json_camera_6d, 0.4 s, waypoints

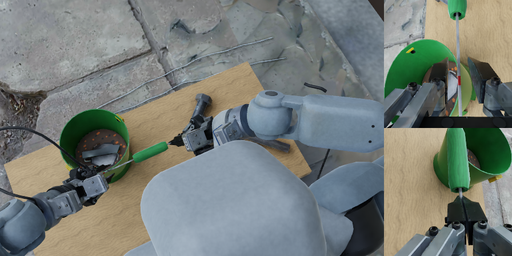R -51 36 1200, -73 21 65, -39 -91 -14, 3. L -202 104 1171, 44 -29 85, 39 91 11, 22. Camera 1481, 0 -37 -93
{"right": {"position": [-0.051, 0.036, 1.200], "rotation": [-0.562, 0.353, -0.748, -0.387, -0.911, -0.139], "gripper": 0.003}, "left": {"position": [-0.202, 0.104, 1.171], "rotation": [0.807, -0.287, -0.516, 0.394, 0.912, 0.109], "gripper": 0.022}}

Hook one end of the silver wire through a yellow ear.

{"right": {"position": [-0.051, 0.036, 1.200], "rotation": [-0.562, 0.353, -0.748, -0.387, -0.912, -0.139], "gripper": 0.000}, "left": {"position": [-0.199, 0.106, 1.153], "rotation": [0.808, -0.288, -0.514, 0.394, 0.913, 0.108], "gripper": 0.030}}
